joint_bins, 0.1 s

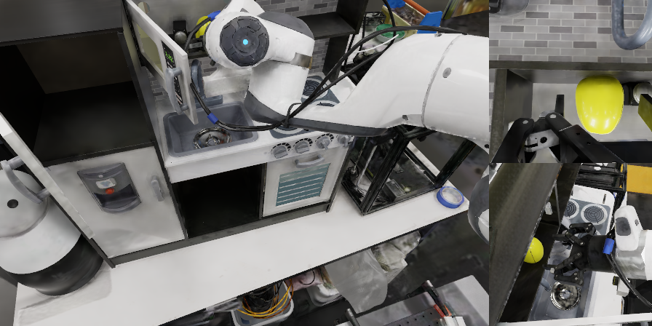R joints 29 20 -2 -85 -59 151 68, 771 334 765, 89 -3 -45, 3 100 -2, 75. Camera 66 474 1151, 61 -19 -77, -30 -95 0

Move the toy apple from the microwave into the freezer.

127 132 128 134 131 127 125 218
